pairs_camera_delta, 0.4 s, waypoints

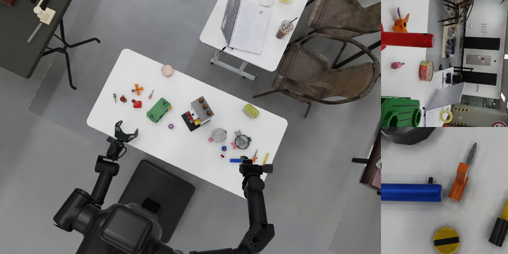R 312 215 1293, 0 -3 100, -1 100 3, 46. L -364 -26 1312, 46 -87 18, 89 45 -11, 107. Camera 1383, 0 -10 -100

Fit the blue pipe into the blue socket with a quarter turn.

R: position x=-3 y=-1 z=+59 rotation rx=+1.0 ry=+0.1 rz=+0.9 grip=-1
